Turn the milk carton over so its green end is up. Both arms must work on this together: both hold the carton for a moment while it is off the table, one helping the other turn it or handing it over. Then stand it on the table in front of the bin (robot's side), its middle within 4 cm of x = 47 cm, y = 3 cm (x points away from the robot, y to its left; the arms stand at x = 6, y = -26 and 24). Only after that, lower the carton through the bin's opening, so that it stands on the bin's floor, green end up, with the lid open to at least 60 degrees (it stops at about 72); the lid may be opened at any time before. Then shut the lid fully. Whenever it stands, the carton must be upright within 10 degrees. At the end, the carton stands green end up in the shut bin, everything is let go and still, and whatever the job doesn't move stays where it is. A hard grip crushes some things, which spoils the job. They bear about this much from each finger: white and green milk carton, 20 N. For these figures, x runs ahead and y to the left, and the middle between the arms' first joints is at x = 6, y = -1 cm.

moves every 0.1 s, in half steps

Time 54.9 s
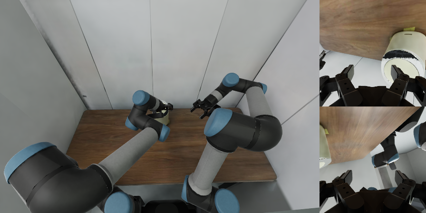C549 R559673385425538447545472416080 L515675396548579538412545517070

done
